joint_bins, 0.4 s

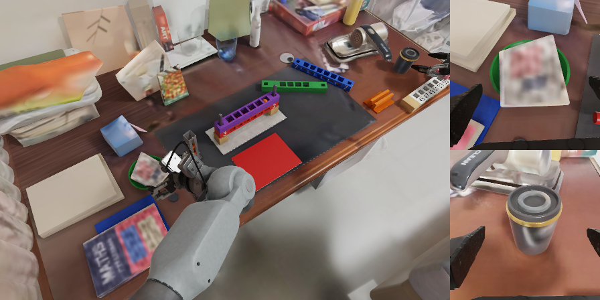R joints -148 -21 80 39 105 5 -44, 659 -680 77, 89 16 -42, 18 -98 1, 99. L joints 139 45 -92 -100 -132 -14 -72, 653 318 74, 67 42 -61, 54 -84 0, 100. Camera 231 308 814, 47 -22 -86, -44 -90 -1

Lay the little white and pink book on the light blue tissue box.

128 128 128 128 128 128 128 254 135 131 130 143 130 128 138 255
